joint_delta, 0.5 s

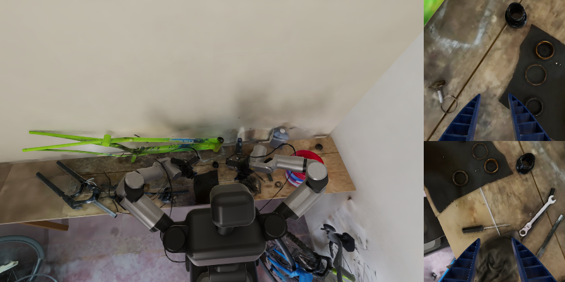R joints 73 -139 -86 -125 76 -56 86, 329 -131 127, 11 28 -95, 93 -36 0, 45. L joints 67 148 54 -113 103 21 94, 411 142 55, 26 -39 -88, -83 -56 1, 39. Camera -99 45 1293, 51 -3 -86, -9 -100 -2

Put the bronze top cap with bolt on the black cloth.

R500500500500500500500501 L601485606696673618723487
